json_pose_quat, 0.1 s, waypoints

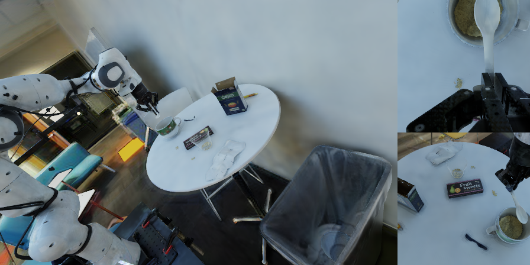R 565 165 198, 3 8 -100, 97 -25 0, 10. Camera 226 -758 515, 40 77 -50, 60 -63 -50
{"arm": {"position": [0.565, 0.165, 0.198], "rotation": [0.025, -0.791, -0.610, -0.035], "gripper": 0.010}}

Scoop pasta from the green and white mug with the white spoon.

{"arm": {"position": [0.580, 0.173, 0.197], "rotation": [-0.017, -0.795, -0.606, 0.021], "gripper": 0.000}}
